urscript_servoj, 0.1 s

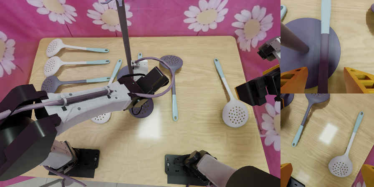R joints -40 83 93 -91 -26 -67, 244 -336 257, 39 25 -89, 51 -86 -2, 94. L joints -50 104 62 -22 -31 -48, 323 -19 54, 63 5 -77, 9 -100 1, 48. Camera 64 -47 614, 34 5 -94, 6 -100 -3
servoj([-0.6903, 1.4477, 1.6286, -1.5884, -0.4452, -1.1717]) # right
rq_move(0) # right
servoj([-0.8769, 1.8151, 1.0762, -0.3921, -0.5341, -0.8457]) # left
rq_move(125) # left

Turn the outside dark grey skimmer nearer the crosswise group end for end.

servoj([-0.8780, 1.8461, 1.0648, -0.3867, -0.5140, -0.8464]) # left
